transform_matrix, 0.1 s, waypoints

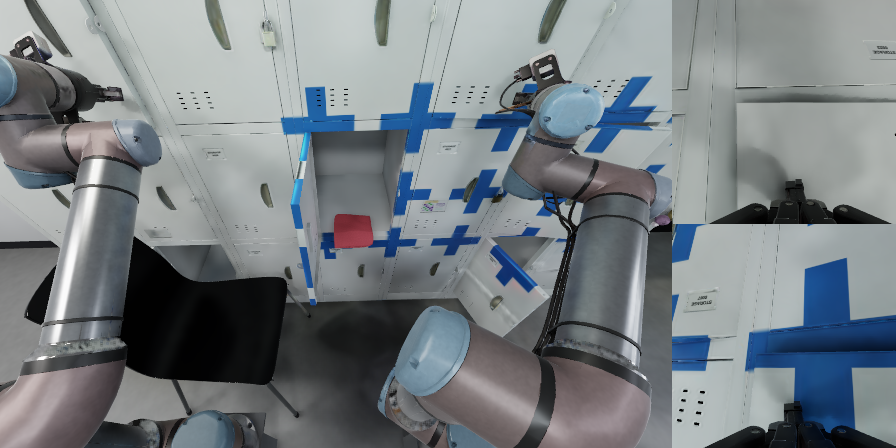R 616 -516 698, 85 -45 -28, 45 89 -6, 0. L 612 525 735, 89 17 -41, -13 98 13, 0. Camera -51 -15 982, 68 1 -73, -1 -100 -2
right matrix: -0.280 0.449 0.849 0.616 0.076 0.892 -0.446 -0.516 -0.957 -0.060 -0.284 0.698; gripper: 0.000
left matrix: -0.428 -0.128 0.895 0.612 0.065 0.983 0.172 0.525 -0.902 0.131 -0.412 0.735; gripper: 0.000

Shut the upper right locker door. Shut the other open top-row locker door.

right matrix: -0.287 0.448 0.847 0.622 0.081 0.892 -0.444 -0.519 -0.955 -0.058 -0.292 0.696
left matrix: -0.428 -0.128 0.895 0.619 0.063 0.983 0.171 0.526 -0.902 0.130 -0.412 0.733
